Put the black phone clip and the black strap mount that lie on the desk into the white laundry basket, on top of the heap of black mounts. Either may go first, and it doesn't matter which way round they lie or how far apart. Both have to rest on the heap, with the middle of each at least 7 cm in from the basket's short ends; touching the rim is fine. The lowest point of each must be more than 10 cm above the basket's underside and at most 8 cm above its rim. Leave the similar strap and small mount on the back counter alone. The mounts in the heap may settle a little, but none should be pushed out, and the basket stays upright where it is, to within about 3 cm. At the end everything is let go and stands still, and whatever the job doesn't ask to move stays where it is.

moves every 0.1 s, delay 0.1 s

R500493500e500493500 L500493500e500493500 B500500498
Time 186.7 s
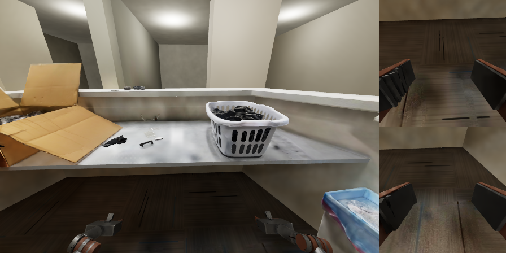C521 R616705386497566575600501503071e623660254 L392708383500568573600500500071e388659252 E500521

R500486501e500486501 L499486500e501486500
R500482501e500482501 L499482500e501482500
R500483501e501482501 L500482500e500482500
R500483500e501482501 L499482500e500482500
R500482500e500483500 L499482500e500483500
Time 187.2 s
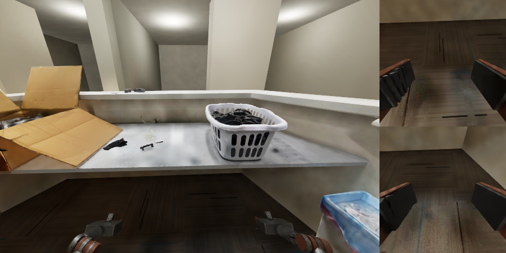C521 R609705379498566575600501502071e615661247 L386708379501568573600500499071e380660248 E500521

R500482501e500483501 L499483499e500483499
R499483501e500482501 L500483500e500482499
R500483500e500482500 L500482500e500482500
R500482500e501482500 L499482500e501482500
R500482501e501482501 L499482500e501482500
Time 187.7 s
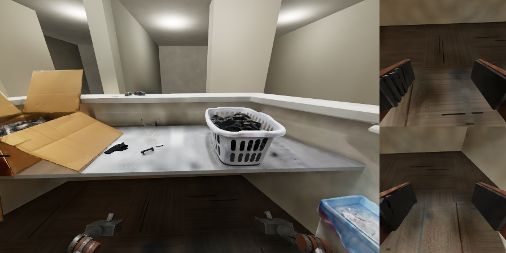C521 R609699382498566575600501501071e615655250 L386702383502568573600500498071e379655252 E500521

R500482501e500482501 L500482499e500482500
R500482501e500482501 L500482500e500482500
R500483501e500482500 L499482500e500483500
R500483500e500483500 L499482500e501483500
R500482500e500482500 L499483500e501483500
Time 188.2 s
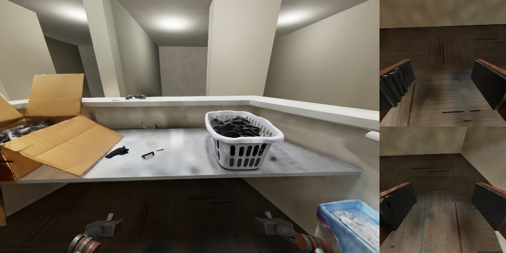C521 R610700385498566575600501502071e617656253 L387703384501568573600500499071e381656253 E500521

R500482501e501482501 L500483500e500482500
R500483501e501482501 L499482500e500482500
R500483500e500482500 L499482500e500482500
R499482500e500482500 L499482500e500482499
R499482501e500482501 L500482500e500483500
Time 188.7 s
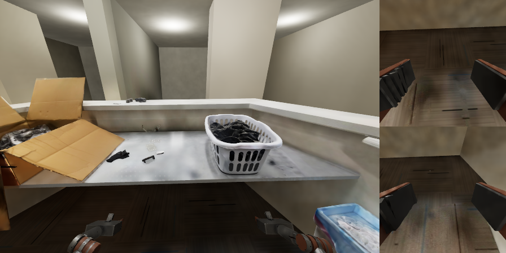C521 R612703381499566575600501500071e616659248 L389706383502568573600500498071e381659252 E500521

R500482501e500482501 L500483499e501483499
R500483500e501482500 L499482499e501482499
R500483500e501482500 L499482500e500482500
R500482501e500482501 L499482500e500483500
R500482501e500483501 L499483500e500483500
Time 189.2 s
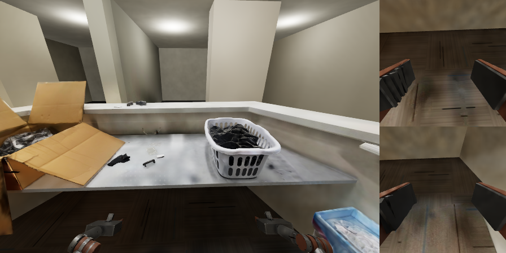C520 R613702389497566575600502503071e621658257 L390705385500568573600500500071e386657254 E500521

R500482501e500482501 L500483500e500482500
R500483500e500482500 L500482500e501482500
R500482500e500482500 L499482500e501482500
R500482501e501482501 L499482500e500482500
R500483501e501482501 L499482500e500482500
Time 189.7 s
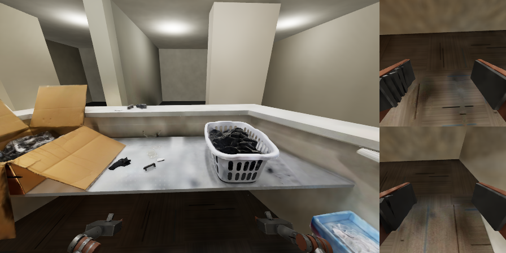C521 R613697386497566575600502502071e620654253 L390701384500568573600500500071e385653253 E500521

R500483501e500483500 L500482500e500483500
R500482501e500483501 L500482499e500483499
R500482500e500482500 L499482500e500482499
R500482500e500482500 L499483500e501482500
R500483501e500482501 L499482500e501482500
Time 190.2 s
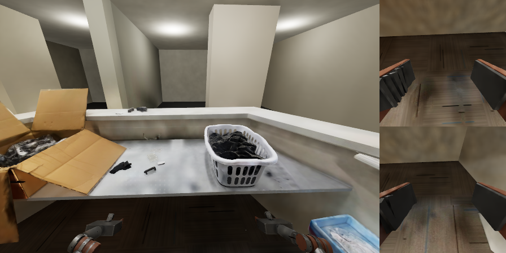C520 R610699382497566575600502502071e617655250 L387702380501568573600500499071e382654249 E500521

R500483501e501482501 L500482500e500482500
R500482500e501482500 L500482500e500482500
R500483500e500483500 L499483499e500483499
R500490501e500490501 L499490499e500490499
R500497501e500497501 L499497500e501497500
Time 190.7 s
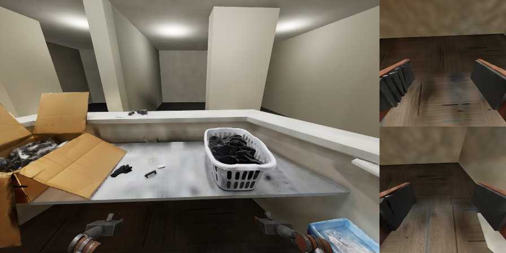C520 R608700385498566575600501501071e614657252 L385703385501568573600500498071e378656254 E500521

Re500500501 Le501500500
Re501500500 Le500500500
Re501500500 Le500500500
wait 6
L497501499e498499500
L487504495498499501500e491498499
L472507490495498501500e480496499
L459509485493498501500e471494498
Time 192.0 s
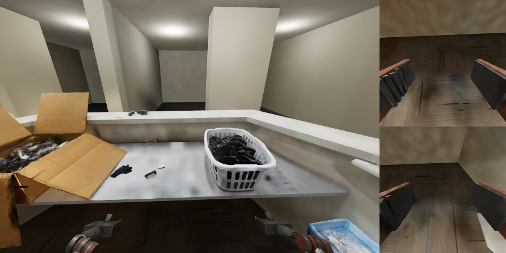C520 R609701385498566575600501501071e614657252 L379706383500571570600500500071e373655254 E500521

L448509481491498502500e463491497
L440507478490497503500e456487498
L433501477490497503500e450482498
L431495474488498502500e445476499
L431487473488498502500e443471500
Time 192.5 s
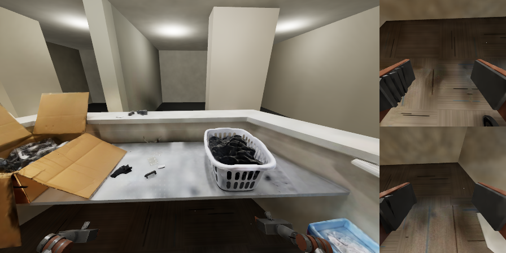C520 R608701385498566575600501501071e614657252 L347709370495584554600503505071e350647253 E500521

L434478475488499503500e443465501
L439471476488500503500e444459504
L447462479488501502500e446453506
L455456480487503501500e449448510
L465450483488504501500e455445512
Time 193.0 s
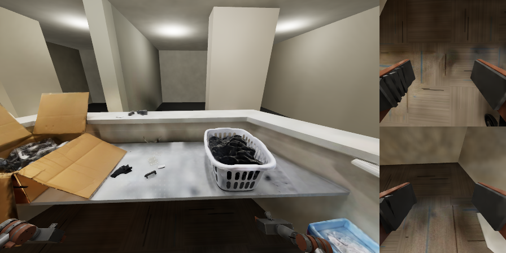C520 R608701385498566575600501501071e614657252 L317693357493594532600507502071e322625256 E500521

L476447486489505501500e461444514
L486446488488507501500e467443517
L494446489488508501500e474443520
L502448490489509501500e480445519
L508452490489509501500e486449520
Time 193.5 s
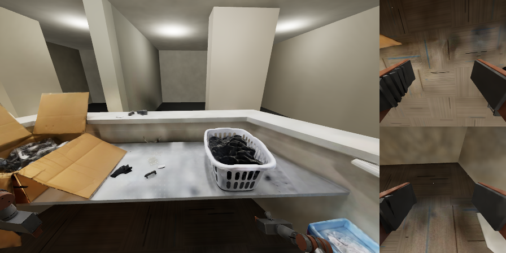C520 R608701385498566575600501501071e614657252 L311665349495599511599507488071e305596265 E500521

L512456491490509501500e491453520
L514462491491509500500e494458519
L514468492491508500500e498465517
L512474493493506501500e500473515
L509481496495504501500e500480510
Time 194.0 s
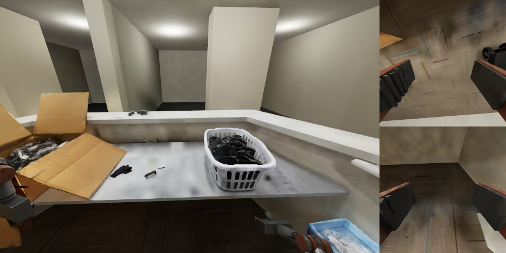C520 R609701385498566575600501501071e614657252 L318646344495600494596503473071e301577273 E500521

L505490498497503500500e501488506
L502496499e500495501
hold
hold
hold
